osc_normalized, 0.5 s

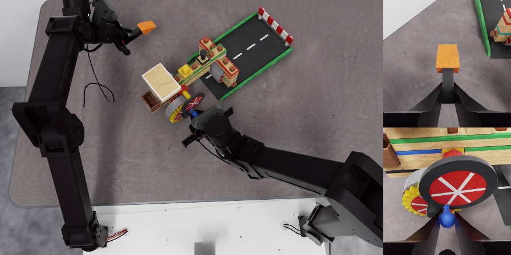R 332 10 68, 71 46 -53, 55 -84 0, 19. L 593 192 113, 43 -64 -63, -83 -56 0, 14. Camera 76 32 765, 30 -1 -95, -5 -100 0

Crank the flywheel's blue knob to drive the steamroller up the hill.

[0.193, -0.280, 0.114, 0.000, 0.000, 0.000, 1.00, 0.000, 0.000, 0.000, 0.000, 0.000, 0.000, 1.00]
